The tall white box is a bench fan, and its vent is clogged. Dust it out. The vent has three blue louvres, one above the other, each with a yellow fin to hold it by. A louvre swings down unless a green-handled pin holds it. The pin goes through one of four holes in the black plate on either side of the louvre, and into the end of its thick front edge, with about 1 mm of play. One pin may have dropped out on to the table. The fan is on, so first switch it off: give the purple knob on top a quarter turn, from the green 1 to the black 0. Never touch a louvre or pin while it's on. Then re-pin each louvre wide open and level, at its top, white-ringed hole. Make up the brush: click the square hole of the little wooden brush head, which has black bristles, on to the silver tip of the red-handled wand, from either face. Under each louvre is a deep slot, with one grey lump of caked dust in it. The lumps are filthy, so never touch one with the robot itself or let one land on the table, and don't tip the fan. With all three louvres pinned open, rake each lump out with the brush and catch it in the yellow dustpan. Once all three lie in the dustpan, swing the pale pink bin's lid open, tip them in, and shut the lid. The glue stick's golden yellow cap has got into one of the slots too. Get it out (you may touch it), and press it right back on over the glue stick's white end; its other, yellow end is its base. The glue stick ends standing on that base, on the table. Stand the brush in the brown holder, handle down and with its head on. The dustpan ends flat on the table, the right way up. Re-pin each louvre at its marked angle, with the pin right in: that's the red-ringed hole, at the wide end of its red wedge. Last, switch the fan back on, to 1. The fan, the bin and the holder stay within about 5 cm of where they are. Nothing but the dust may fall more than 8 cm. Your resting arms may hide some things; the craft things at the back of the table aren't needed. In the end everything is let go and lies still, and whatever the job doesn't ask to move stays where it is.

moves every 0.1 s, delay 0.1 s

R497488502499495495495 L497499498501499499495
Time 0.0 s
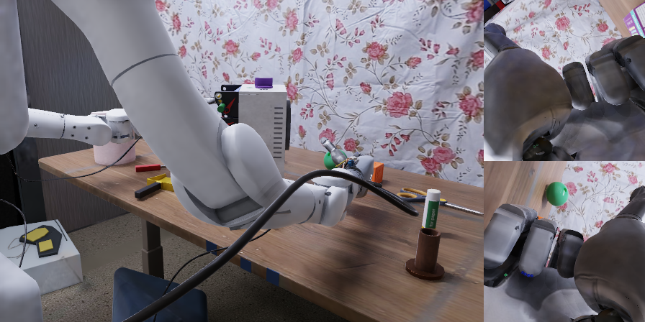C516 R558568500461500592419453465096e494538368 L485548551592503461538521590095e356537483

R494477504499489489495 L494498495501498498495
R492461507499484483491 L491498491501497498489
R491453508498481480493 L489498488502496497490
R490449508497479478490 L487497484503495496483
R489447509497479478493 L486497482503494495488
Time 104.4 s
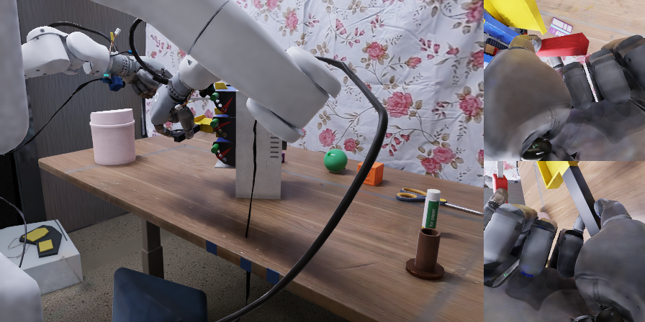C516 R464559505536564567585506448016e516518387 L460539533563578498504499600014e335531474

L539497496
L539497497
L526507498
L513515499
L496516501e495508483
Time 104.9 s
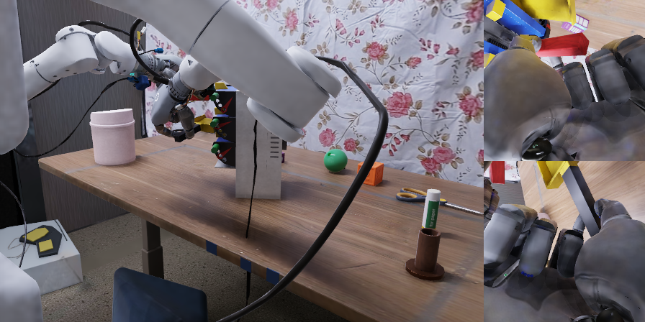C516 R465559505537564567585506448016e516518387 L475539532564577498505498600014e349534483

L485511501e487505481
L479506503
L477502504
L477501504
L477501504
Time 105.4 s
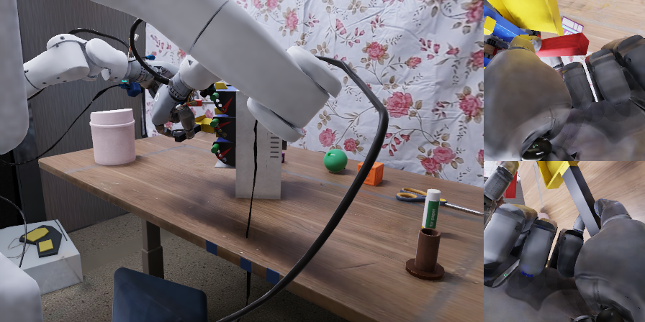C516 R465559505537564567585506448016e516518387 L468543532564577498505499600014e343535475

L477502503
L477502503
L476502504
L476502504
L477503504
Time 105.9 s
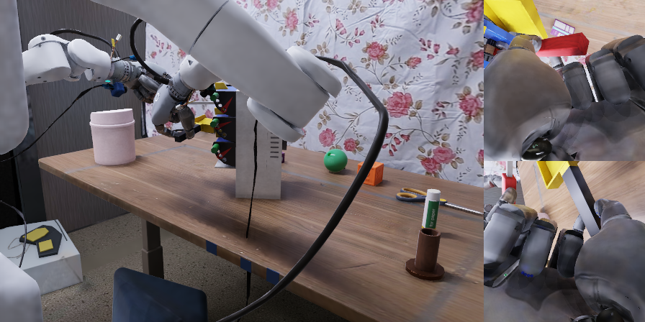C516 R465559505537564567585506448016e516518387 L458543533564577498505499600014e333533469

L477503503
L477502503
L477502503
L479501503
L480501503
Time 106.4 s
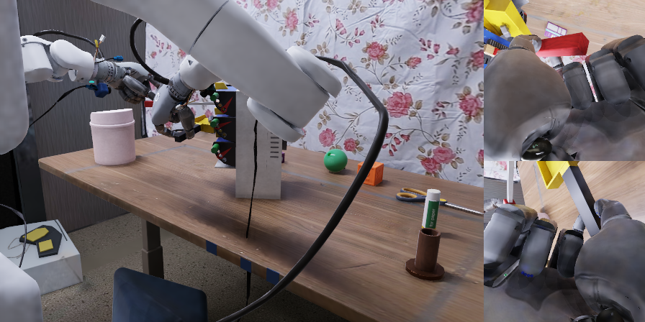C516 R465559505537564567585506448016e516518387 L448544534564577498505499600014e325529461

L488500502
L495501502
hold
hold
hold
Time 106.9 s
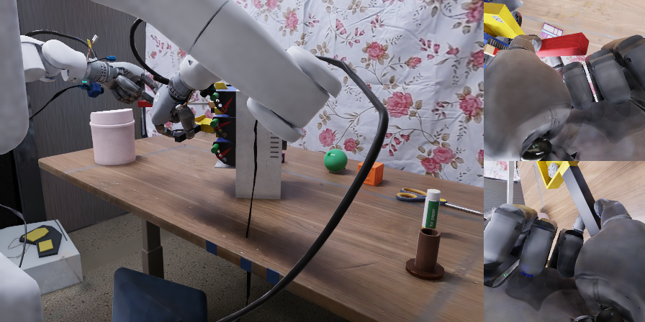C516 R465559505537564567585506448016e515519387 L444544534563577498505499600014e322527457

R484500502 L487501497
R469500503 L475502494500501501490
R460514490 L477518475
R462528476 L487530459
R476541464 L501536449
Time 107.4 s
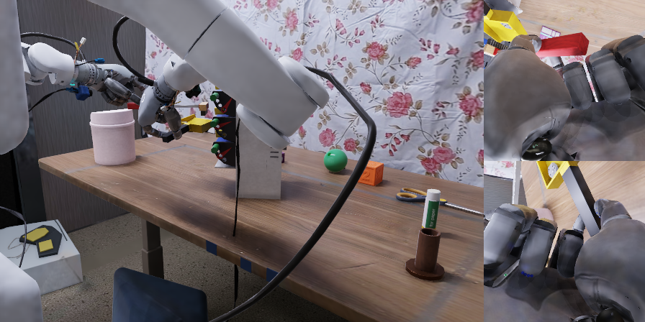C516 R456561504538563568585506447016e512522388 L438546529563578499505497600014e317525449

R487544459 L509533453
R510531469 L526519470
R523515481 L538509484
R531503495 L539498494
R528500499 L531497495
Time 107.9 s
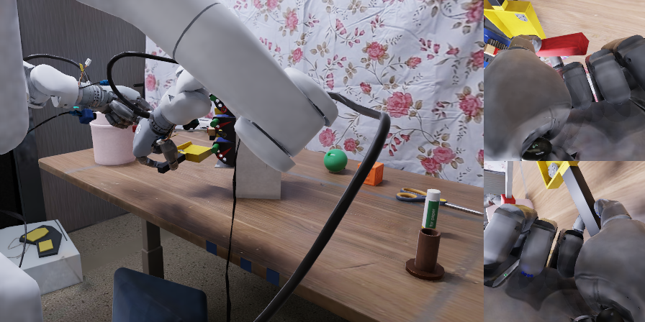C516 R458575491536565567585507448016e512524373 L447557515562578498505499600014e320527445

R516499500 L528493496
R507499501 L530489497
L536489496
L539492495
L540497495
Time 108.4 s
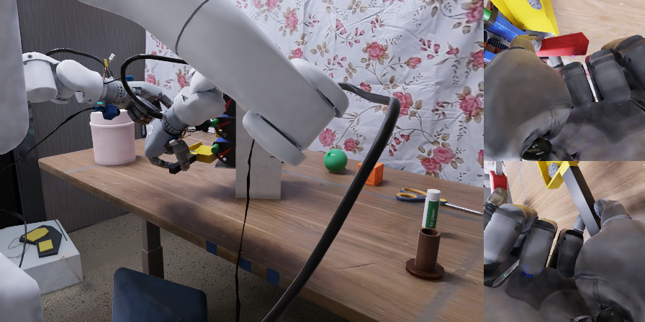C516 R463575491536565567585506448016e514521371 L461554514562578498505499600014e333536455

L539498495
L526507497
L514515498e510507488
L496515500e494501483
L484511501
